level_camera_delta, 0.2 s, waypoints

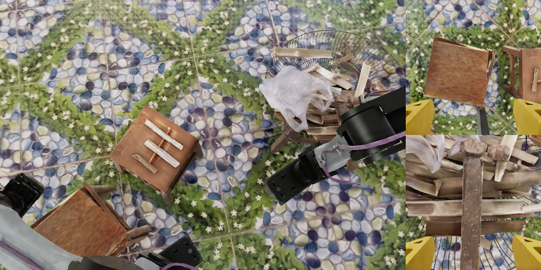R 467 919 300, 8 89 45, 99 -10 2, 62. L -407 732 61, -23 96 18, 59 -1 81, 64. Camera 1348, 0 96 28, 100 0 0

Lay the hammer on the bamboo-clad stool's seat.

R499504500499500500501 L500501500500501502499
